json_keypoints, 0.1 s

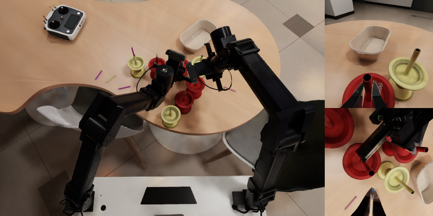R 441 -145 153, 29 24 -93, 91 24 35, 3. L 523 -58 98, 84 -45 -30, -47 -88 1, 11. Camera -43 12 902, 41 1 -91, -1 -100 -1
{"right": {"points": [406.0, -174.2, 264.0, 430.0, -147.6, 148.9, 451.1, -142.1, 156.9]}, "left": {"points": [422.6, -3.5, 134.7, 516.2, -71.1, 98.6, 530.6, -44.2, 98.4]}}

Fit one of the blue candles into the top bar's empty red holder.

{"right": {"points": [435.9, -177.2, 278.9, 458.0, -129.5, 170.5, 476.8, -127.5, 177.1]}, "left": {"points": [422.7, -3.6, 134.7, 518.7, -66.5, 98.6, 528.2, -48.9, 98.4]}}
